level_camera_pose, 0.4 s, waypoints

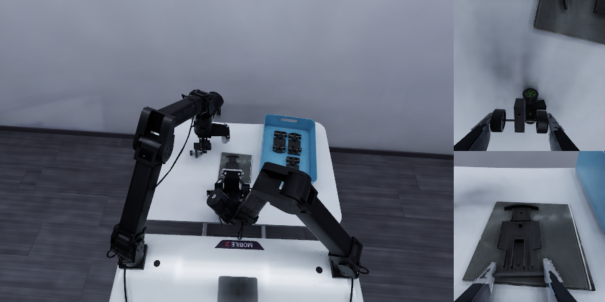R 29 925 468, 3 42 91, 100 -1 -4, 49. L -89 881 600, -11 99 2, 8 3 -100, 50. Camera 938, 1 84 54, 100 -1 0
R507731367503542591600499496049 L478720400489599502508503400050

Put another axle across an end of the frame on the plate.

R507730367504541591600500496042 L488721394491600498554503416039
